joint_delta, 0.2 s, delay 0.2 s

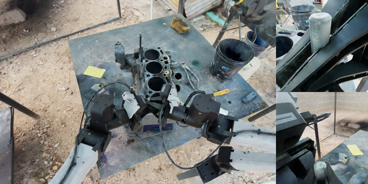R joints 42 59 40 16 -4 0, 275 -49 305, 69 72 -6, 72 -70 -1, 9. L joints -40 89 63 8 46 13, 266 -64 262, 6 -97 -22, -100 -6 1, 9. Camera 47 69 773, 50 -20 -84, -37 -93 0

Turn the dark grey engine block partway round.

R535534541541527497491 L553474512481550519491
